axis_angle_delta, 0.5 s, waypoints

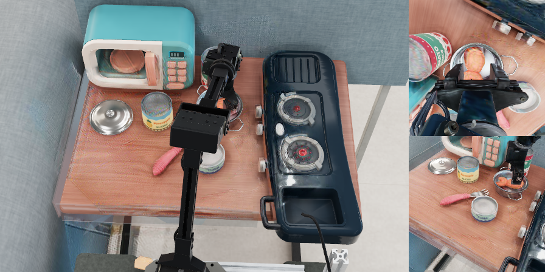R 417 -35 60, 10 5 -99, -86 -50 -11, 43. Camera -374 -77 1102, 55 6 -83, 11 -99 0

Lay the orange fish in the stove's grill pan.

position: 0.5 0.3 -3.8; rotation: 0.21 -0.98 -0.06 0.7; gripper: 4.5
